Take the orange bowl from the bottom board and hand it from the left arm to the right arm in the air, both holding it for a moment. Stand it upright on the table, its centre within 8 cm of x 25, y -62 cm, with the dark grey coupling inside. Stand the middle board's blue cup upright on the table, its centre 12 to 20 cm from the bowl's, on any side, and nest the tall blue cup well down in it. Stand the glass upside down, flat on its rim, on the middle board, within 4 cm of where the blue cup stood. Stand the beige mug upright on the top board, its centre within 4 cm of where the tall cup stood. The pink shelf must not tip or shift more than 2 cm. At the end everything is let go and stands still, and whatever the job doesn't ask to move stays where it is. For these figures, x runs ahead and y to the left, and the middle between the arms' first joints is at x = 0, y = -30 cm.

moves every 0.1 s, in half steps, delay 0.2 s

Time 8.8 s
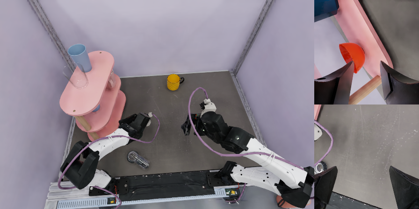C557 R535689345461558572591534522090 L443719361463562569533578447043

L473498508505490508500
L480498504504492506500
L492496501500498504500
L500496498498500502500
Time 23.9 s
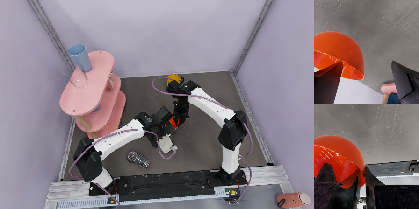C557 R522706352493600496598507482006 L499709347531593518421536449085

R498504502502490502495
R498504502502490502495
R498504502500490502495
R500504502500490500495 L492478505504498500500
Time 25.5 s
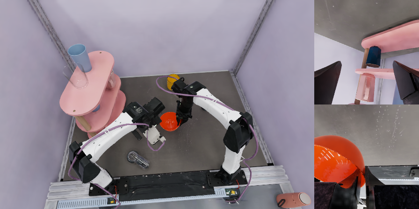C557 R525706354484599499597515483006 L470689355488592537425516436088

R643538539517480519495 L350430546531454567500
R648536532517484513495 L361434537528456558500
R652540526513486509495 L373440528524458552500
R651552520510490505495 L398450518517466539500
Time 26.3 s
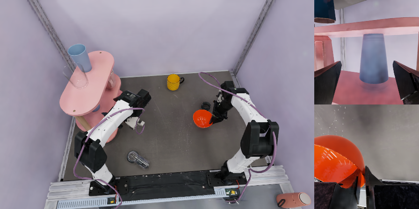C557 R573718361476597507592525470006 L434680365434567534453499412088

R550582504500488506495 L480476500503496510500
R520572504500486506495 L492486501502500506500
R504562502500484506495 L500496500500502502500
R498546502500484506495 L500496500
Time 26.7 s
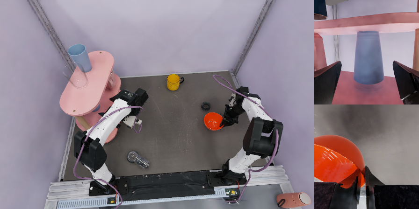C557 R587726360477597508590524464006 L431679365432566532457499410088

R496538502500484506495 L500496500
R496528500498484504495 L498496500
R496522496494484500495 L498496500
R496520496494484500495 L498496500
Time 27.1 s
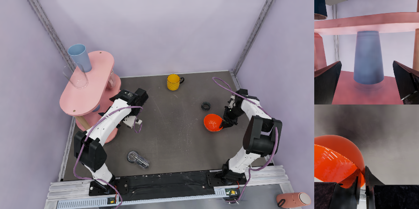C557 R587730360477597509590524465006 L430679365432566532457500410088

R498520496494486502495 L498496500
R498520496494486502495 L498496500
R498520496494486502495 L498496500
R498520496494486502495 L498496500
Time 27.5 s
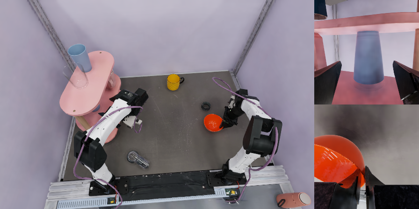C557 R588730360478597509590524465006 L430679365432566532457500410088

R498520496494486502495 L498496500
R498520496494486502495 L498496500
R498516496496486502495 L498496500
R498510500498488502495 L498496500
R498502502500492500495 L498496500
R498498504 L498496500
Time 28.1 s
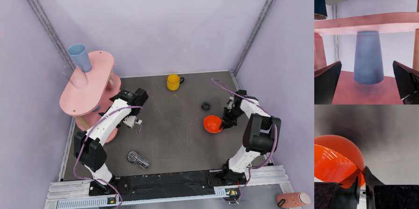C557 R588732359477597505591523467006 L430679365432566532457500410088

R498498504 L498496500
R500498506 L498496500
R500498506 L498496500
R500498506 L498496500
R500498506
R500496506
R500496506
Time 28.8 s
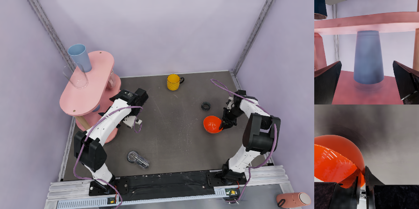C557 R587733359477597504592523468006 L430679365432566532457500410088

R500496506
R502496506
R502496506
R502496506502498500540 L490498503502502500500
R502496506502500500540 L481496507502504500500
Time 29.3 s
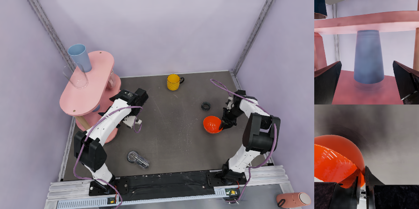C557 R587733359477597504592523469006 L430679365431565532457499410088

R505474508506498500540 L467502517502506498500
R509454509510498499533 L456508525502508494500
R511432507508496497529 L441512535504504494500
R512416501506496494519 L434514545504502494500
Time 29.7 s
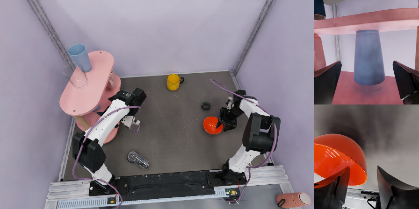C557 R587732359477597504592523470051 L427679365431565532456497410088

R509412519505498490500 L439510555506496494500
R505416535501502486500 L447504562509494493500
R495434586514502479500 L464504553509494493500
R482458629522500472500 L476506548509496493500
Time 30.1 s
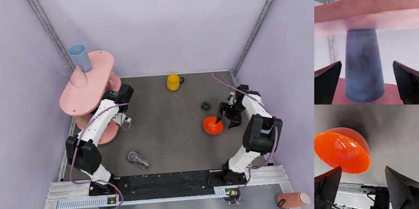C557 R589723362479598506594522472075 L415680369430565529459496409088

R468494654527500468500 L491510535507498492500
R463512666529500466500 L498510528507500492500
R463520660533504468500 L505510516505500492500
R468518652534506471500 L509512509502500494500
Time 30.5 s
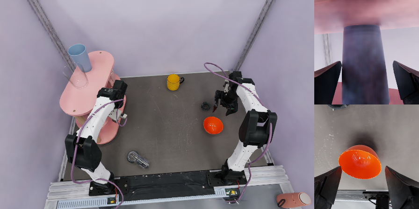C557 R584716380489598514597514479075 L410679372429564528461497408088

R476510627532506476500 L510514507502500494500
R481504609530508480500 L510514507502500494500
R490498581525508486500 L505514508502500494500
R495496562521508490500 L505514508502500494500
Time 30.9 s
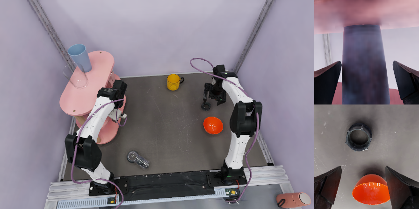C557 R577721398500597524599504484075 L410679372429564528461497408088

R500492546517506493500 L506514506502500494500
R503490538514506495500 L506514506502500494500
R507500517506506498500 L506514506502500494500
R510510497498504500500 L506514506502500494500
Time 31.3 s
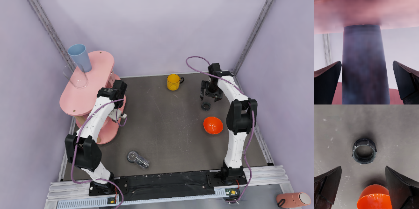C557 R575722404504596528599500484075 L410679372429564528461497408088

R510510495 L506514506502500494500
R510510495 L506514506502500494500
R508510497 L506512506502500494500
R508510497 L506512506502500494500
R508510497 L506508506
R508510497 L504508504
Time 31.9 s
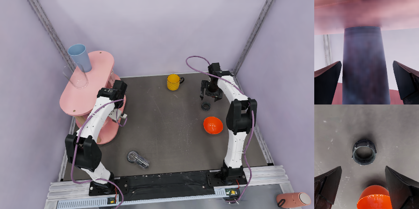C557 R575722405505596529599500484075 L410680372429565528461497408088

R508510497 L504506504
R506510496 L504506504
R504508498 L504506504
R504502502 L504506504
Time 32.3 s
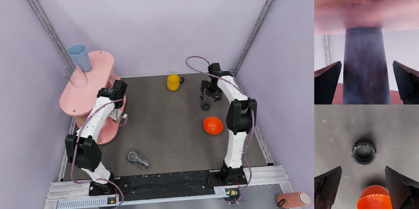C557 R575723404505596528599500484075 L410680373429565528461498408088

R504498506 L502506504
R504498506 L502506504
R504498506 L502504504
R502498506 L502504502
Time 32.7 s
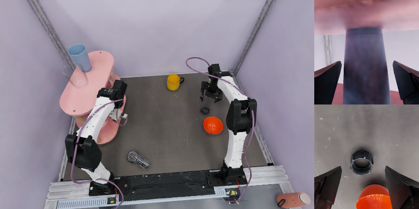C557 R575724403505596527599499484075 L410680373430565528461498408088

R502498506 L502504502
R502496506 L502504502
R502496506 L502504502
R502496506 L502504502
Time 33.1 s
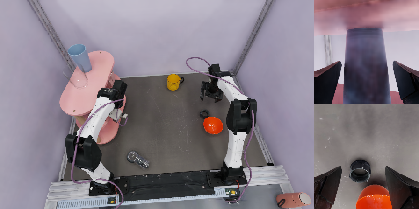C557 R575724403505596527599499484075 L410680373430566528461498408088

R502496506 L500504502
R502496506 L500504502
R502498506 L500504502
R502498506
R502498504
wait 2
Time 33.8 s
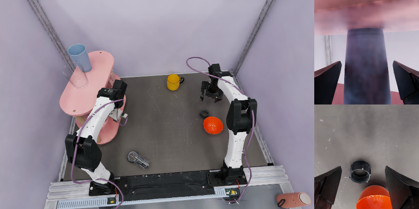C557 R575724404505596527599500483075 L410681373430566529461499408088

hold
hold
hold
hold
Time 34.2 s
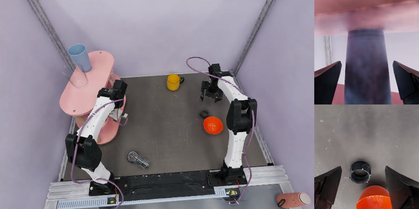C557 R575724404505596528599500483075 L410681373430566528461499408088

R492488501506498500500 L500500500500500500460
R482478503512494501500 L500500500500500500460
R475480486512490503500 L500500500500500500460
R470476472514488503500 L500500500500500500460
R463478457516486503500 L502482500504498504460
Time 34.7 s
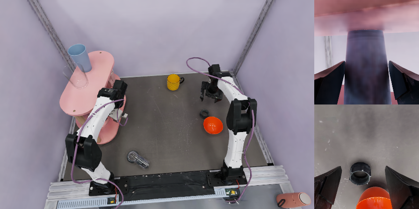C557 R575726404505596527599500483075 L410681373430566528461499408073

R456484450518486503500 L504466500506498506460
R459506459516488503500 L520460500505502508490
R466526469514492503500 L536454499505506510490
R477548486508496501500 L568452497505514510490
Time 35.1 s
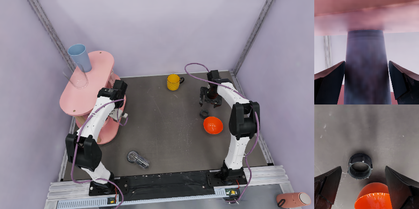C557 R573728395504596528599500486075 L411681373430566528462499408073

R483562493502498500500 L589450495505518510490
R486544503 L609454494505522508490
R487534507 L617460493505524508490
R488526503 L609466492505524508490
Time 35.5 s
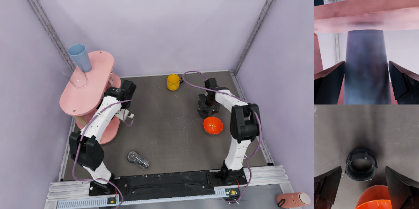C557 R571736389503596528599500488075 L423678374433565535454500411073

R488518501500496498500 L599468492505522510490
R494504502 L575468494507518511490
R498498500496498498500 L556466496507514509490
R498496498 L532464497507508509490
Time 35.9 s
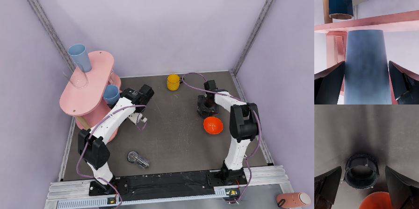C557 R571739390503596529599501487075 L442678374439566544442500419073

R498496498 L518462499507506509490
R498496500 L506478496504504504490
R498496502 L500494494498502502490
R498496502 L498494494
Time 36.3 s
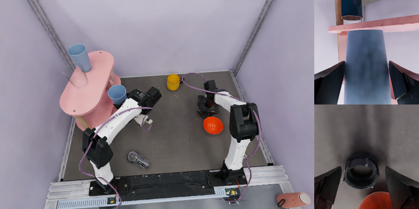C557 R571740389503596529599501487075 L449678374441565547438500422073

R498494504 L498492494
R498492506 L498492496
R497492508 L498492496
R497492508 L496492496
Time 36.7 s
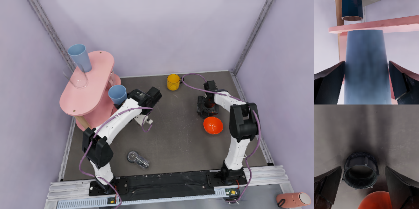C557 R571740388503596527599500487075 L449678374441566547438500422073

R497492508 L496490496
R497492508 L496490496
R497492508 L496492496
R497492508 L496490496
R498494504 L498490496
L498490496
L496490496
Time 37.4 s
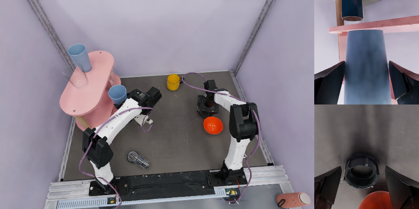C557 R571739390503596528599500487075 L449678374441566547438500422073

L496490496
L496490496
L496490496
R498500500500498498460 L512492497500506500490
R498500500500498500460 L528494498500510498490
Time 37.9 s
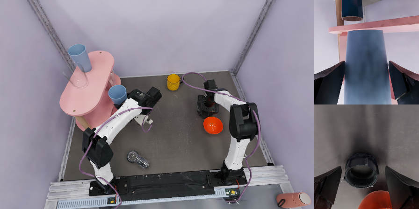C557 R571739389503596528599500487075 L449678374441566547438500422073

R500500502500498500460 L562504499498518496490
R500500500500498500460 L590514501498524494490
R496476506504496502460 L626530502496532494490
R491450509508494505460 L648542502496538494490
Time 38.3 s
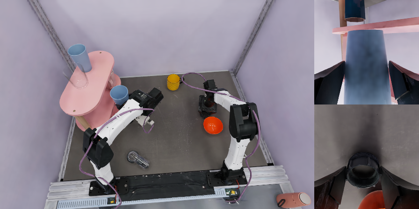C557 R571739389504596528599500488056 L453679373443567549435500424073

R494422506508488507490 L660546501499540492490
R494400500508484507490 L665546497501540492490
R499386466504472506490 L665544497503540492490
R505378434500460506490 L665544495505540492490
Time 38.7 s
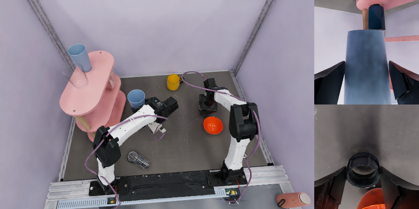C557 R571736390503596528600499490056 L473688371453569555422497437073

R512386399500450506490 L665546491505542492490
R518400379502442506490 L665546489505542492490
R520438371502446506490 L668548487503544492490
R522478369498452504490 L670550485501544490490
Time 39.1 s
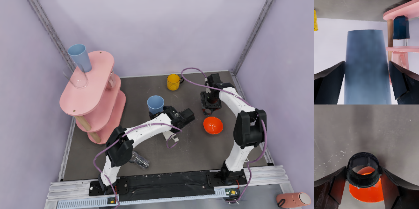C557 R571720384498595530600500507056 L497698369465570562411496454073

R515508405498466504490 L666556483499546488490
R507522442502478504490 L662560479495546488490
R502520472504488506490 L636570479493540489490
R499516488504494506490 L616576479491536491490
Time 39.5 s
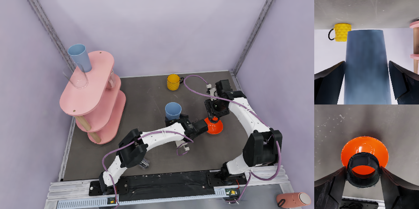C557 R575714368492595530596499527056 L519709365478572566404496473073

R500510494502498504490 L582574482492526493490
R500510494498502502490 L555568486494518496490
R501510492 L533554491496512498490
R501510492 L519544491496508500490
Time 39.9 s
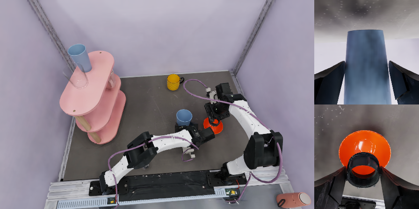C557 R575716365492596528595499531056 L532722362489576565401496488073

R501510492 L515530493496508500490
R501510492 L513520493498506500490
R501510492 L510504501502504498490
R499510492 L506494506502500498490
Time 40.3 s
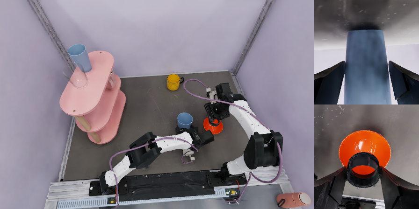C557 R575716365492596528595499531056 L534729361490577563401495490073

R500506496 L506494506
L506494506
L506494506
L506494504
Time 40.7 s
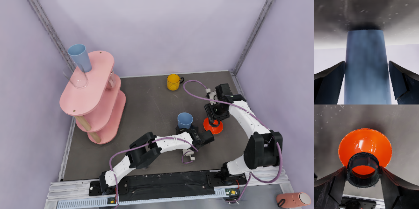C557 R576717364492596527595499531056 L534729361490577563401496490073

L506494504
L506494504
L506494504
L506494504
R496498502 L506494504
R498498502 L506494504
L506494504
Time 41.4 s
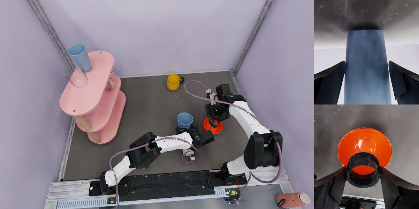C557 R576718364492596527595500530056 L534729361490577563401496490073

L506494504
L506494504
L506494502
L504494502
L504494500
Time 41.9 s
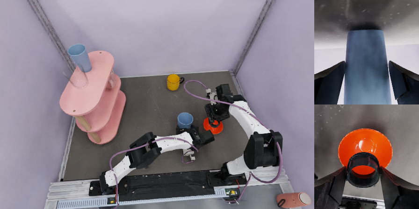C557 R576718364492596527595500530056 L534729361490577564401496490073

L502496502
L502496500
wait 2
R502510506 L500496502502500500517
R503522510502502500490 L500496502502500500517
R507536515500506498490 L495484490502500500516
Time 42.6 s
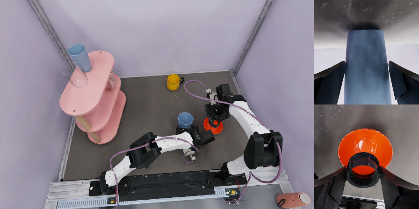C557 R576718364492596527595500530056 L534729361491577564401496490073

R511546517500508496490 L490472479504500502500
R511560519498506496490 L487462459504502504500
R511572517496506496490 L487450439506504504500
R509576511496504496490 L484422417506504500500
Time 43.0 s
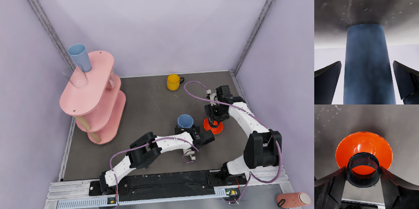C557 R576721365492596528596500528056 L534729361490576564401496490089

R506572506 L479394404506504494500
R506558504498502496490 L466360419510492477500
R506548506 L451342438513480465500
R506534506 L427342478515462443500
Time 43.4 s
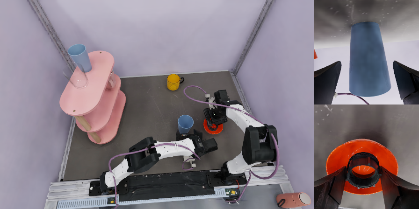C557 R577732364492596525596501527056 L536723350492576564400494494089

R506526504496502496490 L411350509518450429500
R500512502496498498490 L398372520518444421500
R494500504496494498490 L394384524518442419500
R494498504496494498490 L396394524519442415500
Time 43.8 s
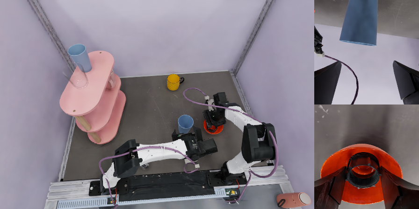C557 R577736365492596526596501527056 L529701345502573568403519482089

R496498504 L400400520519446413500
L400406518521448409500
R498498504 L400410518523448410500
R498498504 L400412520525448408500
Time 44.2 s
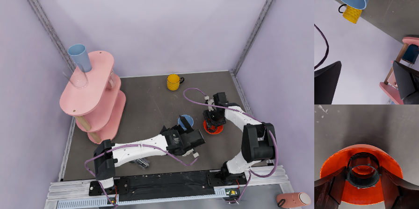C557 R577736365492596526596501526056 L513687348508566574422551463089

R500498504 L404414519525450406500
R500498504 L402418518527452406500
L402420516527454406500
L403420514529454406500
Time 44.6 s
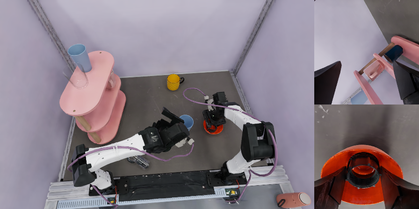C557 R576736365492597524596501527056 L498675350513554583456578455089

L405422515531456406500
R500498504 L405426513533456406500
L403428512535458406500
L403428510537458407500
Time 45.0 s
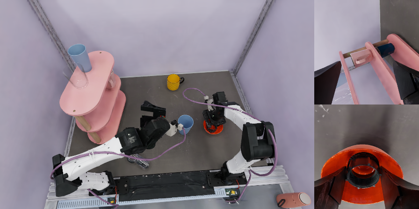C557 R576736365492597524596501528056 L483664352513539591498592461089

L403428508539460407500
L403430504541462407500
L405432505543464407500
L406434503545464407500
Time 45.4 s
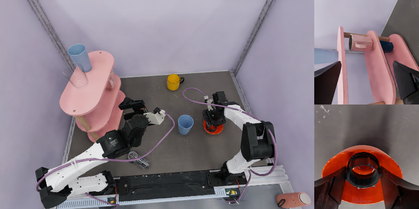C557 R576735365492597524596501528056 L467655354505520598538590480089

L406434503547466409500
L408438501551466410500
L408440499553468412500
L412442499557472414500
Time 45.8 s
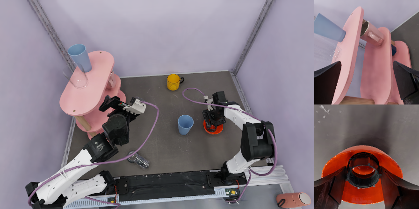C557 R576735365492597524596501528056 L451646354489502599569572506089

L414442501561474418500
L425452516560478426500
L435464533557482432500
L441472541552486446500
